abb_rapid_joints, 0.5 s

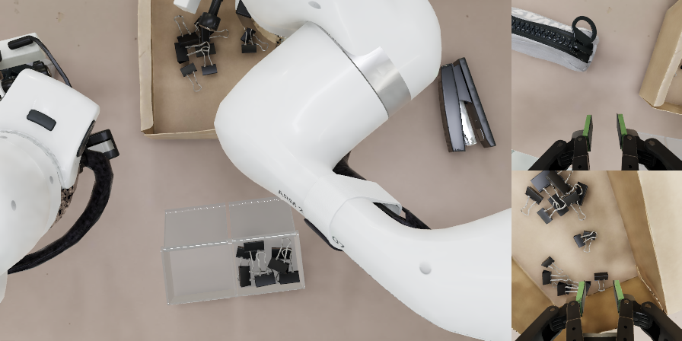R joints 34 22 0 -103 -9 124 -29, 544 -69 62, 5 -10 -99, 94 -33 8, 37. L joints -42 -19 9 -144 16 130 -60, 397 186 132, 17 7 -98, 34 -94 -1, 36. Camera 362 -8 805, 3 -1 -100, 0 -100 1
T_ROB_R: MoveAbsJ [34.1,21.9,0.2,-102.5,-8.6,123.9,-28.9], vmax, fine, tool0;
T_ROB_R: g_MoveTo 36.5;
T_ROB_L: MoveAbsJ [-42.3,-19.0,9.2,-143.6,16.1,130.1,-60.1], vmax, fine, tool0;
T_ROB_L: g_MoveTo 36.1;

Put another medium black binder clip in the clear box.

T_ROB_R: MoveAbsJ [34.2,22.7,-0.2,-102.1,-9.0,123.8,-28.7], vmax, fine, tool0;
T_ROB_R: g_MoveTo 35.4;
T_ROB_L: MoveAbsJ [-41.0,-12.8,11.9,-137.5,15.0,131.2,-55.4], vmax, fine, tool0;
T_ROB_L: g_MoveTo 36.8;
